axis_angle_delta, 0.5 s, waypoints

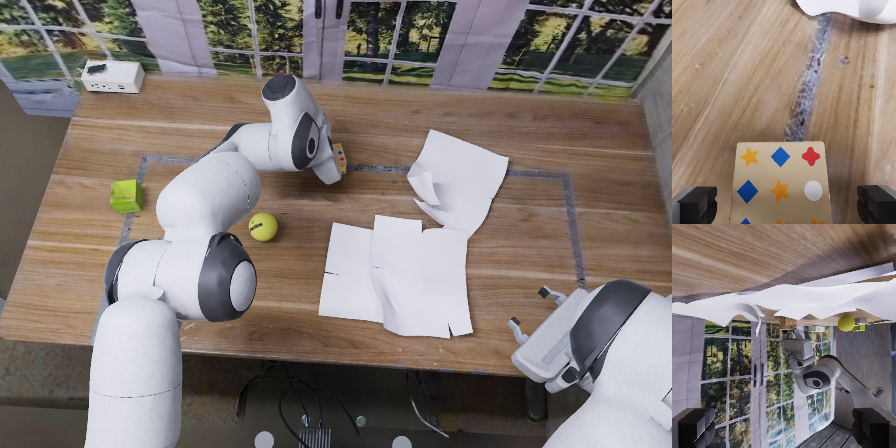R 393 -364 131, 71 71 0, -71 71 0, 78. L 764 44 64, 10 -33 -94, -95 -31 1, 77. Camera 68 -6 1128, 44 2 -90, 6 -100 0

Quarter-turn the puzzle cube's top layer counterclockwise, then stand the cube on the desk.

right position: 0.0 -0.1 -0.1; rotation: 0.88 0.22 0.43 0.2
left position: 0.5 -0.5 -0.8; rotation: 0.92 0.15 -0.35 0.5; gripper: 7.8
